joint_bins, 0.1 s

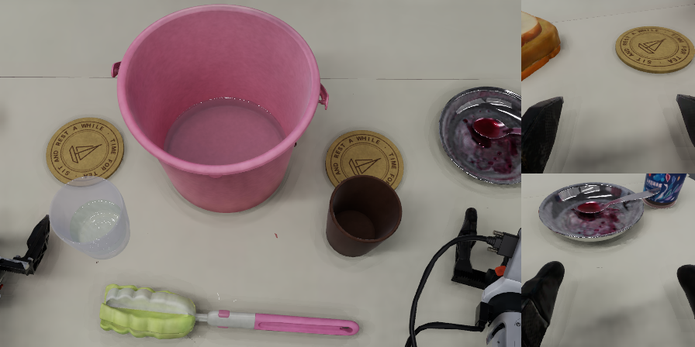R joints -3 -22 -24 -6 22 30 5, 321 -340 43, 90 -24 -35, -25 -97 1, 83. L joints 2 23 17 -11 -15 23 -22, 322 250 33, 93 -12 -34, -14 -99 -4, 83. Camera 82 -59 693, 42 2 -91, 4 -100 0

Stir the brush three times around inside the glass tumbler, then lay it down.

138 123 130 116 129 132 136 253 130 132 132 135 123 118 113 255
